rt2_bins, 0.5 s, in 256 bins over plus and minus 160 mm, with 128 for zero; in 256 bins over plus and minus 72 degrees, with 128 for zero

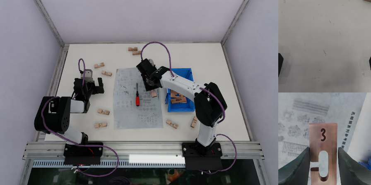R 330 -51 97, 52 7 -85, 28 -96 9, 28. L 379 286 47, 92 -6 -38, -5 -100 4, 87. Camera -173 1 948, 48 2 -88, 1 -100 -2

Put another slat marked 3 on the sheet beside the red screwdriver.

0 126 132 89 128 126 121 255 128 128 128 128 128 128 1
